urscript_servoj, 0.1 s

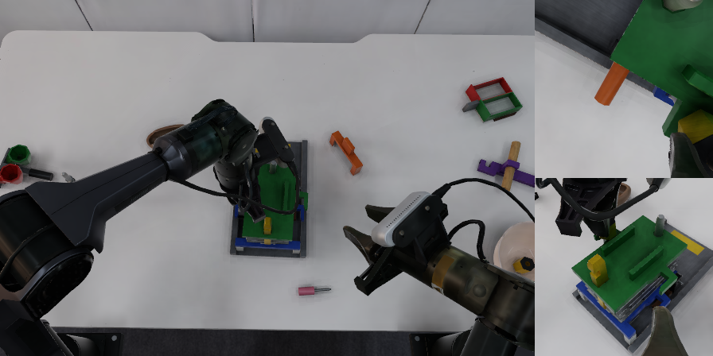R joints 56 41 -24 -31 26 36, 176 -139 257, 59 56 -58, 66 -75 -6, 40. L joints -44 109 -80 1 63 18, 271 46 149, 3 -1 -100, -89 -46 -2, 25. Camera -1 1 858, 38 0 -92, -1 -100 0
servoj([0.9696, 0.7146, -0.4152, -0.5341, 0.4457, 0.6259]) # right
rq_move(151) # right
servoj([-0.7758, 1.9108, -1.3980, 0.0151, 1.1000, 0.3125]) # left
rq_move(190) # left

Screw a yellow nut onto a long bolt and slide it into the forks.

rq_move(152) # right
servoj([-0.7789, 1.9203, -1.4092, 0.0188, 1.1339, 0.8402]) # left
rq_move(202) # left
